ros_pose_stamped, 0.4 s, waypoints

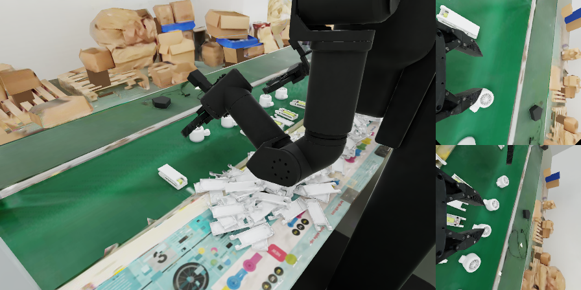R 387 -177 152, 75 30 -59, 37 -93 0, 60. L 448 195 81, 64 17 -75, 25 -97 -1, 81. Camera -175 687 556, 58 -59 -57, -71 -70 0
right_pose: {position: {x: 0.3873, y: -0.1772, z: 0.1525}, orientation: {x: -0.876, y: -0.169, z: -0.444, w: 0.085}}
right_gripper: {position: 0.0597}
left_pose: {position: {x: 0.4482, y: 0.1953, z: 0.0813}, orientation: {x: -0.929, y: -0.115, z: -0.349, w: 0.050}}
left_gripper: {position: 0.0813}

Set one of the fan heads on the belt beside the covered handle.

right_pose: {position: {x: 0.3874, y: -0.1772, z: 0.1525}, orientation: {x: -0.876, y: -0.169, z: -0.444, w: 0.086}}
right_gripper: {position: 0.0604}
left_pose: {position: {x: 0.4877, y: 0.1143, z: 0.0793}, orientation: {x: -0.918, y: -0.167, z: -0.353, w: 0.062}}
left_gripper: {position: 0.0898}
